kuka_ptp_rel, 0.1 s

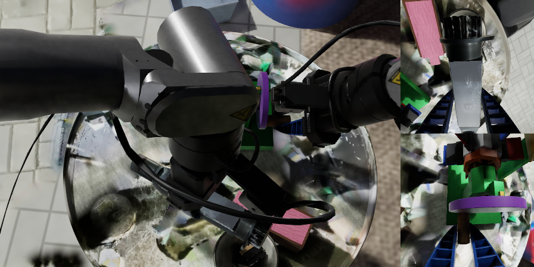R joints -62 -55 51 -82 87 -61 28, 475 -100 79, 16 53 -83, 98 2 20, 20. L joints -118 43 -102 -95 -54 -71 -34, 304 36 151, -21 0 -98, -84 52 18, 41. Camera 126 34 797, 41 1 -91, 3 -100 0

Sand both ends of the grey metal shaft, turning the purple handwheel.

R: GRIP(13.7)
L: PTP_REL {A1 -1.36, A2 -0.50, A3 -1.92, A4 0.26, A5 1.83, A6 0.95, A7 -10.42}
L: GRIP(0.0)
